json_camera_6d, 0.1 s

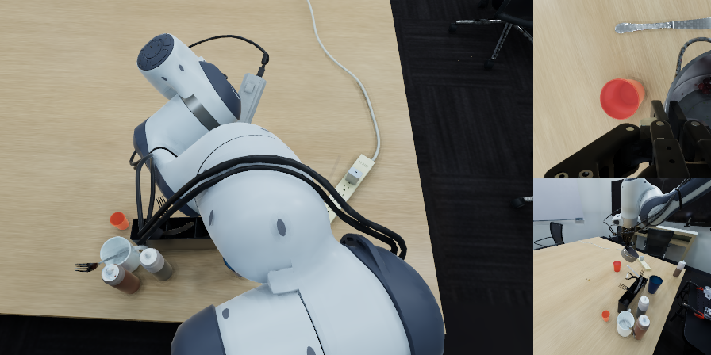R -66 -104 857, 30 25 92, -37 92 -14, 8. Camera 986, 1 -46 -89
{"arm": {"position": [-0.066, -0.104, 0.857], "rotation": [0.881, 0.298, -0.368, -0.367, 0.920, -0.135], "gripper": 0.008}}

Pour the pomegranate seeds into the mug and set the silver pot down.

{"arm": {"position": [-0.122, -0.078, 0.841], "rotation": [0.877, 0.380, -0.294, -0.413, 0.909, -0.057], "gripper": 0.000}}
